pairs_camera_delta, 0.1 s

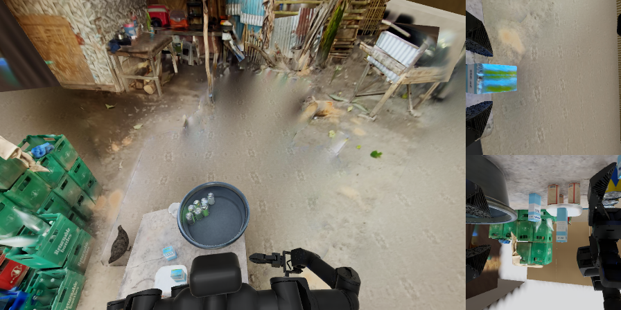R 99 580 1112, -99 -2 15, -10 -68 -73, 37. L 34 815 1054, 82 44 36, -9 72 -68, 61. Camera 1442, -1 -68 -73

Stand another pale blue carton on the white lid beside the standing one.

R: position x=+0 y=+0 z=+0 rotation rx=+0.0 ry=+0.1 rz=+0.0 grip=+1 | L: position x=+4 y=+4 z=+5 grip=-40
